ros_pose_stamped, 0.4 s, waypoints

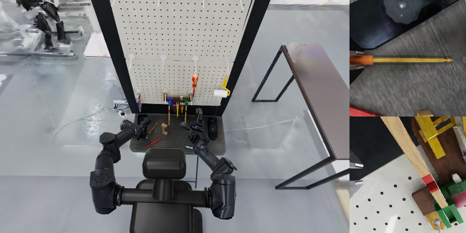R 656 -201 249, 96 -14 24, -28 -46 84, 18. L 546 200 17, 28 -14 -95, -47 -88 0, 14. Camera -149 -43 1369, 55 1 -83, 3 -100 1
right_pose: {position: {x: 0.6556, y: -0.2012, z: 0.2491}, orientation: {x: 0.556, y: 0.269, z: 0.650, w: 0.443}}
right_gripper: {position: 0.0181}
left_pose: {position: {x: 0.5458, y: 0.2003, z: 0.0173}, orientation: {x: 0.957, y: -0.242, z: 0.154, w: 0.036}}
left_gripper: {position: 0.0140}

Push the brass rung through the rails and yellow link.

right_gripper: {position: 0.0185}
left_pose: {position: {x: 0.5453, y: 0.1992, z: 0.0209}, orientation: {x: 0.957, y: -0.243, z: 0.154, w: 0.037}}
left_gripper: {position: 0.0000}
